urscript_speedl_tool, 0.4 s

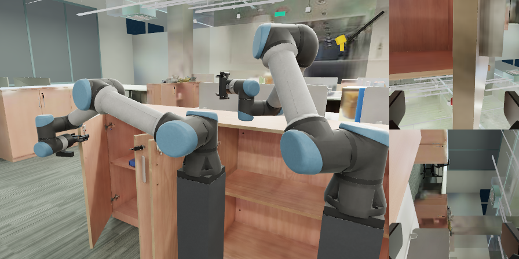R 126 75 1429, -48 0 88, 0 -100 0, 85. L -651 358 1417, 20 1 98, -98 0 20, 85. Camera 678, 0 22 97, 100 0 0

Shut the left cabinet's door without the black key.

speedl(in_tool([0.000, 0.000, 0.000, 0.00, 0.00, 0.00]), a=5) # right
rq_move(1) # right
speedl(in_tool([0.001, 0.000, 0.001, 0.00, -0.01, -0.01]), a=5) # left
rq_move(0) # left
